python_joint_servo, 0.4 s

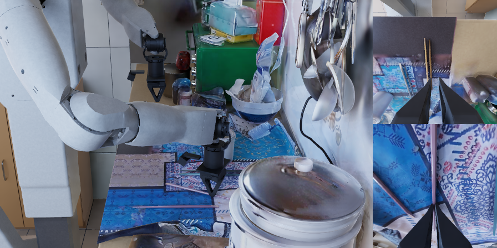R joints -40 -45 71 88 41 21 72, 516 -219 12, -3 -4 -100, 44 90 -5, 5. L joints 41 73 -79 -123 -48 -32 63, 350 274 113, 1 0 -100, 1 100 0, 15. Camera 399 -1477 809, 3 91 -42, 100 -3 0
right.servo_j([-0.704, -0.786, 1.240, 1.532, 0.718, 0.360, 1.263])
right.gripper.move(0.005)
left.servo_j([0.723, 1.276, -1.385, -2.140, -0.840, -0.558, 1.105])
left.gripper.move(0.015)

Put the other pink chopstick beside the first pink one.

right.servo_j([-0.694, -0.782, 1.228, 1.533, 0.730, 0.350, 1.223])
right.gripper.move(0.000)
left.servo_j([0.724, 1.269, -1.385, -2.139, -0.833, -0.556, 1.113])
